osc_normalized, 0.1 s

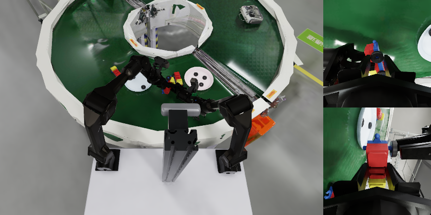R 382 -7 104, 66 72 -21, 0 28 96, 31. L 360 31 134, 16 -38 -91, 60 77 -22, 27. Camera -191 30 936, 47 0 -88, 3 -100 1

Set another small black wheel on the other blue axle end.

[-0.001, 0.002, 0.002, 0.000, 0.000, 0.000, 0.65, 0.000, -0.005, -0.020, 0.000, 0.000, 0.000, 0.64]
